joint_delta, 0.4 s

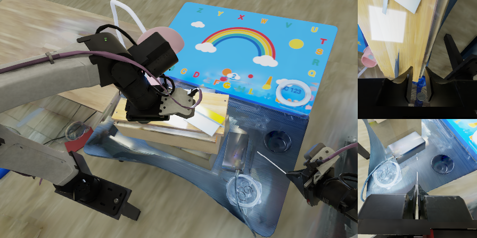R joints -21 103 15 15 -68 -69, 220 -203 70, 42 83 -37, 88 -47 -6, 2. L joints -34 81 61 -63 -2 43, 212 171 212, 12 -4 -99, -97 -23 -11, 26. Camera -34 -135 761, 40 34 -85, 37 -91 -19

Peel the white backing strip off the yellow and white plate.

R501686529609459415498 L513476519520458617499
